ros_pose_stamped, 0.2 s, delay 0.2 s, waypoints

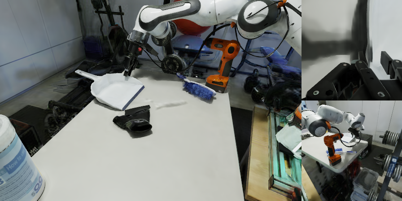R 805 88 49, 9 47 -88, -19 87 45, 32. Camera 303 751 437, 39 -73 -55, -87 -49 4
pose: {position: {x: 0.8050, y: 0.0882, z: 0.0487}, orientation: {x: -0.082, y: 0.965, z: 0.239, w: 0.065}}
gripper: {position: 0.0321}

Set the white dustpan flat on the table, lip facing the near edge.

pose: {position: {x: 0.8100, y: 0.0939, z: 0.0357}, orientation: {x: -0.082, y: 0.967, z: 0.233, w: 0.066}}
gripper: {position: 0.0332}
